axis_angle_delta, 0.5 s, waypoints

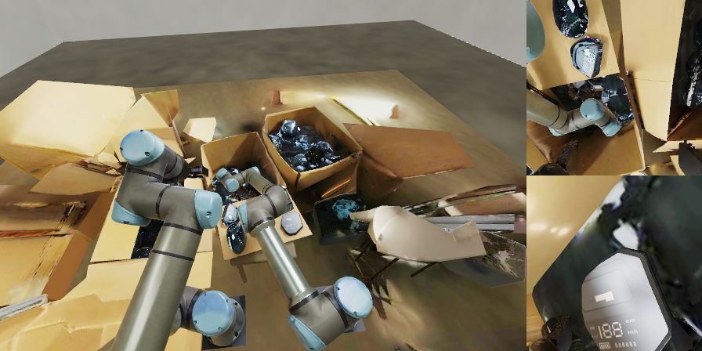R 690 92 120, -20 -54 -82, 28 77 -57, 87. L 377 281 763, 49 -1 -87, 1 100 0, 87. Camera -123 53 1306, 66 -4 -75, -9 -100 -3

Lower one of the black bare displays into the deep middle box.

right position: 0.1 0.4 1.2; rotation: -0.14 0.85 0.50 0.5; gripper: 8.7
